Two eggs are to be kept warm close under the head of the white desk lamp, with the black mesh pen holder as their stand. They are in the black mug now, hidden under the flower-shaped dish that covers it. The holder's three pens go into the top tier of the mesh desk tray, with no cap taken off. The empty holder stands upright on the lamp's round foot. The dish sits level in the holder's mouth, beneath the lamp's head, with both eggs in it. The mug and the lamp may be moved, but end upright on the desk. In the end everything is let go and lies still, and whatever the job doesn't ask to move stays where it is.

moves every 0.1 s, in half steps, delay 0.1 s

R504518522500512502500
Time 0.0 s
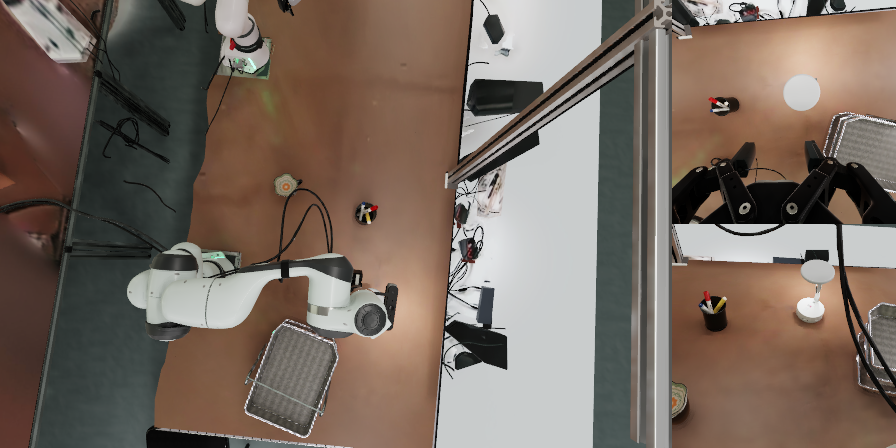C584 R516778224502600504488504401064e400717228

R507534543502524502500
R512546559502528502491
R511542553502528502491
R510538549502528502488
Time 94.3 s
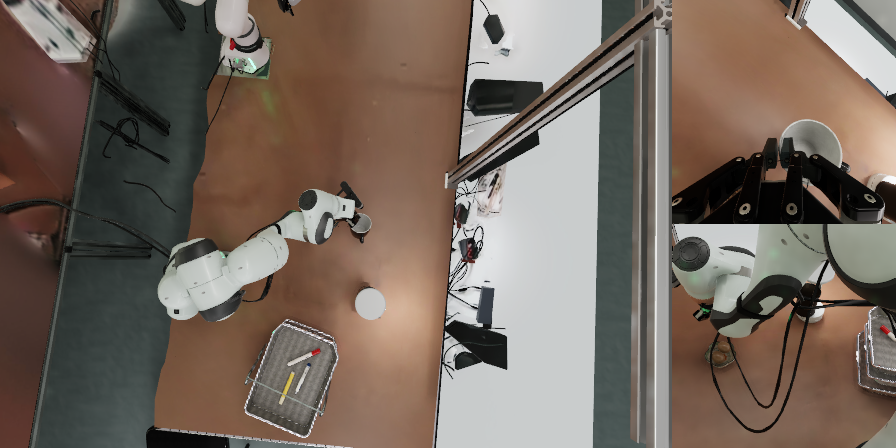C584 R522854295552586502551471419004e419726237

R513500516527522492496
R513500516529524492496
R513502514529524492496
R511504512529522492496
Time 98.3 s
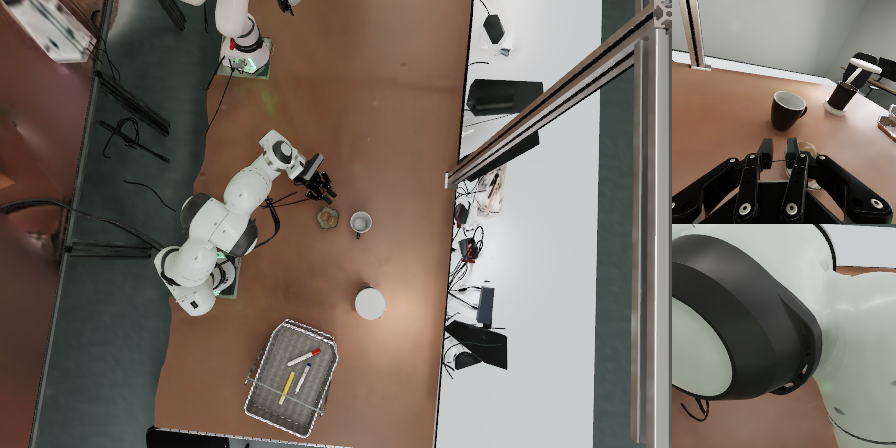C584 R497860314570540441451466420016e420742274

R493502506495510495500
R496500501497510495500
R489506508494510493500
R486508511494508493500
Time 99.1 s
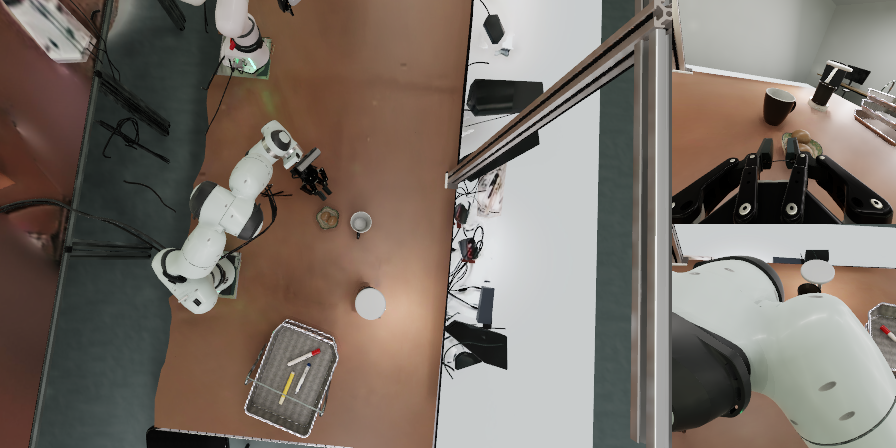C584 R492863317564530429438465430016e421754286

hold
R504498497
R504498499
hold
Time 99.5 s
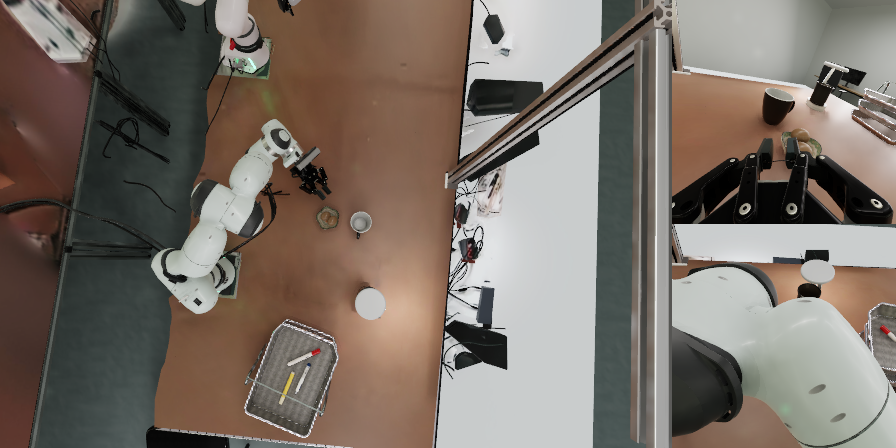C584 R492863317563529428437465431016e421756287

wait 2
R518506480
R537512460
R551520449500502500500
R549518451
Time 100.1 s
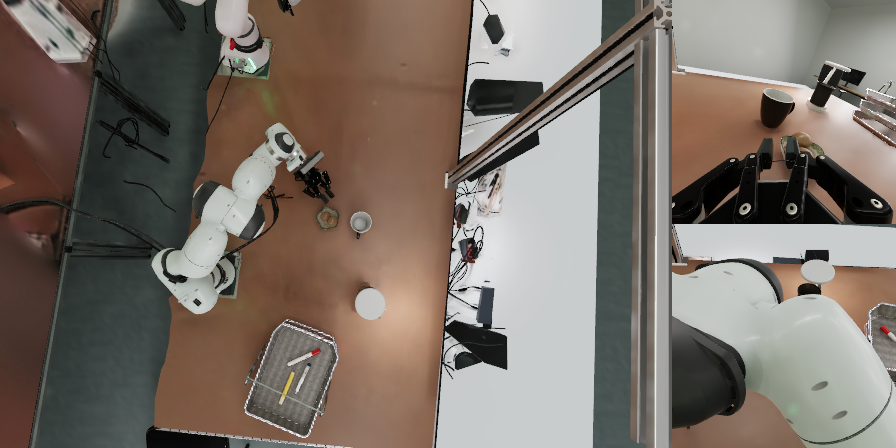C584 R497865312563529428436465431016e422755285

R533518464
R524524470
R512528479
R505530487
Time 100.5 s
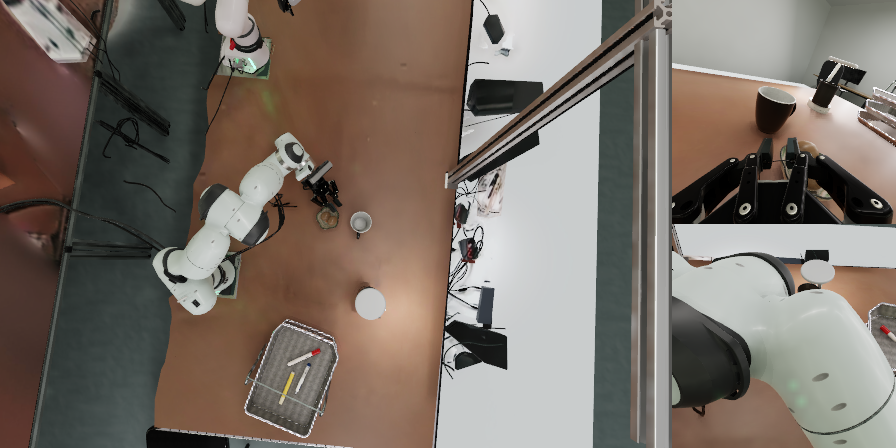C584 R503869304562529427436465432016e426756283

R498524492
R499516494
R502510498
R502508500
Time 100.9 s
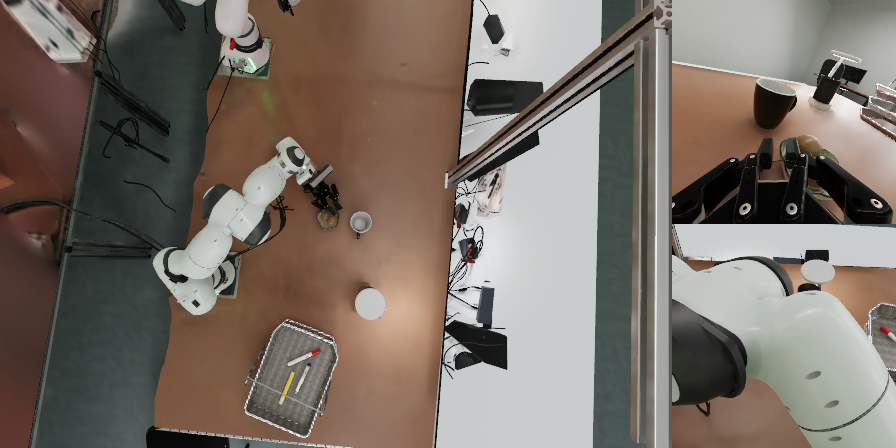C584 R503874302562529427436465431016e427758283

R500504498502500500483
R497500496502500500483
R497500496500500500485
R498502498500500500492
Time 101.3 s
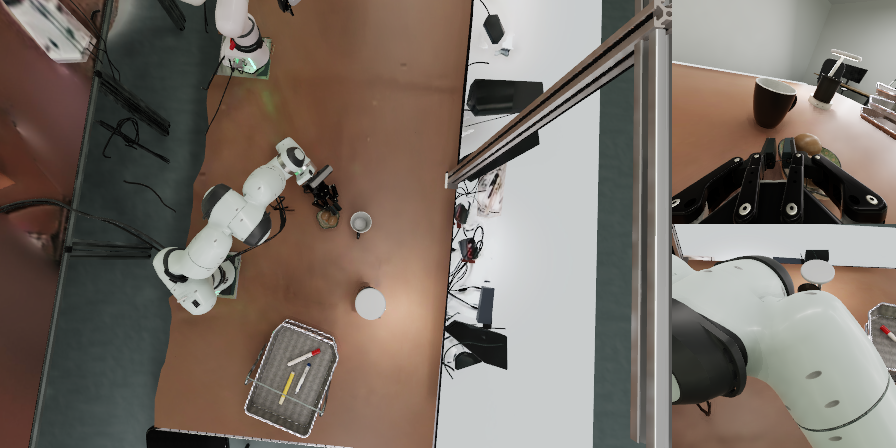C584 R503874301562529427436465431007e427758283

R498502500500500500495
R498504500500500500495
R498466500500500500495
R498428500
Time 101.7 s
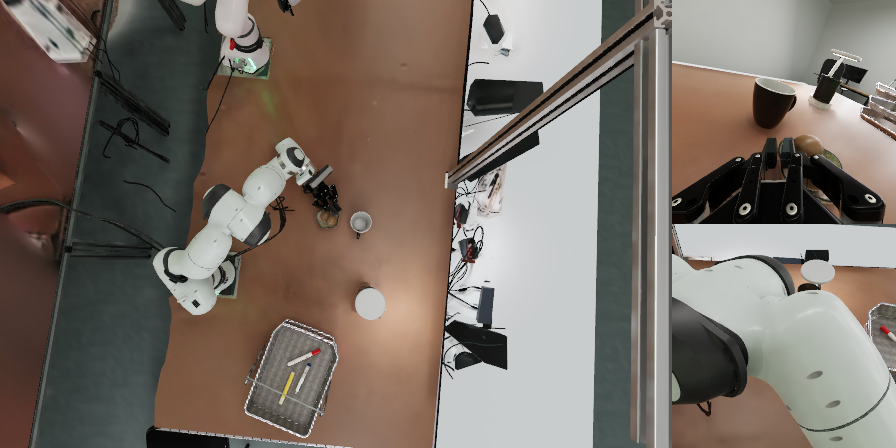C584 R503873301562529427436465431005e426756282

R500396498
R497400496
R497452495
R497488496
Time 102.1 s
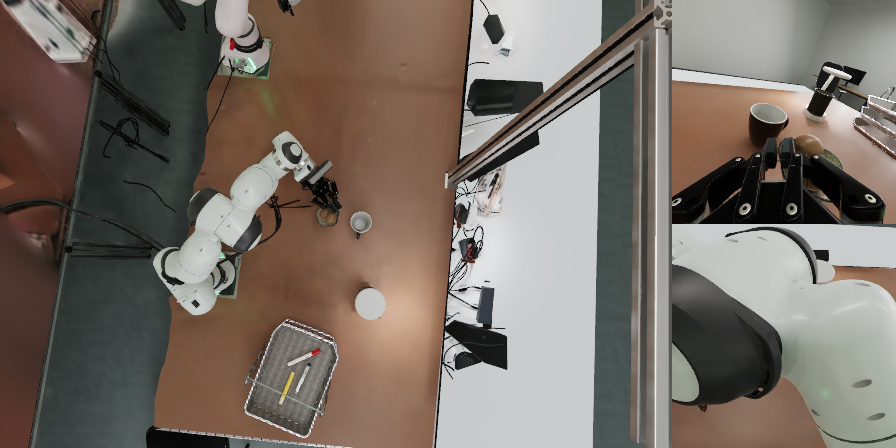C584 R503856301563529428436466431005e422746278

R500504498
hold
R504494501
R502494502
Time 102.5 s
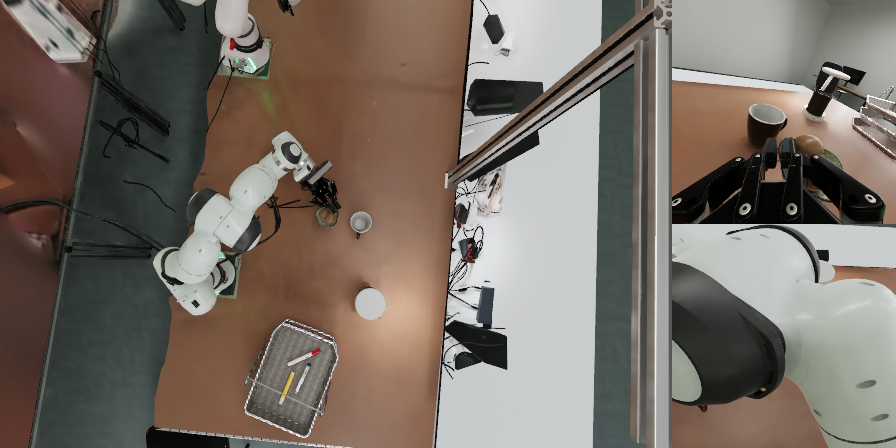C584 R503856301562529428436465431005e422746277

R502496500
hold
hold
hold
